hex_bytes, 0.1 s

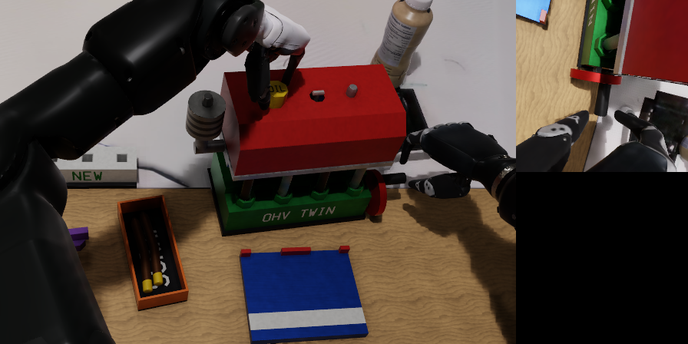R 319 672 546, -29 93 24, -37 -34 86, 25, tips -1 92 171, -1 138 178, -14 100 120, -32 100 119, -50 103 119. L 108 540 540, 17 98 -8, 51 -2 86, 40, tips -1 94 166, -5 149 175, 7 102 116, 26 106 115, 44 111 111. Camera 759, 13 78 61, 99 -16 0

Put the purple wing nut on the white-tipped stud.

800800800800800800B0E8008008008008008008008008008008008008008008007FB7F77BD800800800844800800800800800800800800800800800800800800800
